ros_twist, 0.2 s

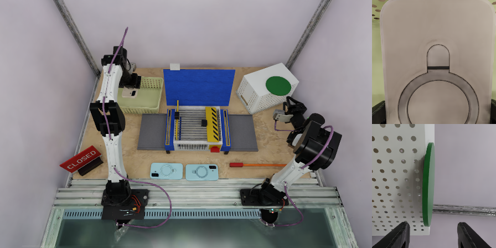R 408 -443 155, 98 19 -5, 4 3 100, 38. L 529 320 129, 29 -2 -96, -8 -100 0, 75. Camera -166 25 949, 50 1 -87, 0 -100 -1

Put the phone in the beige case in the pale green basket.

right_twist: {linear: {x: 0.000, y: 0.000, z: 0.000}, angular: {x: 0.00, y: 0.00, z: 0.00}}
right_gripper: {position: 0.038}
left_twist: {linear: {x: 0.002, y: -0.001, z: 0.000}, angular: {x: 0.00, y: 0.00, z: 0.00}}
left_gripper: {position: 0.064}
